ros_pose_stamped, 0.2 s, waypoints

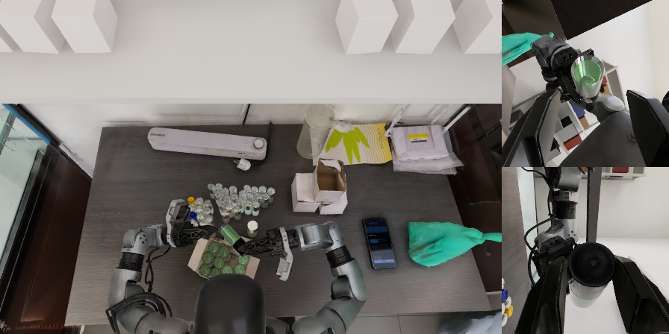R 200 -5 241, -20 98 -2, 0 2 100, 30. L 246 80 226, -2 -92 40, -36 38 85, 51. Camera 53 -16 1038, 42 -1 -91, 0 -100 1
right_pose: {position: {x: 0.2005, y: -0.0046, z: 0.2406}, orientation: {x: 0.070, y: -0.712, z: -0.695, w: 0.073}}
right_gripper: {position: 0.0301}
left_pose: {position: {x: 0.2463, y: 0.0798, z: 0.2265}, orientation: {x: 0.537, y: -0.108, z: 0.150, w: 0.823}}
left_gripper: {position: 0.0510}

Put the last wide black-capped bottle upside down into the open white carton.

right_pose: {position: {x: 0.1996, y: -0.0037, z: 0.2463}, orientation: {x: 0.075, y: -0.705, z: -0.701, w: 0.074}}
right_gripper: {position: 0.0000}
left_pose: {position: {x: 0.2460, y: 0.0802, z: 0.2268}, orientation: {x: 0.536, y: -0.105, z: 0.149, w: 0.824}}
left_gripper: {position: 0.0524}
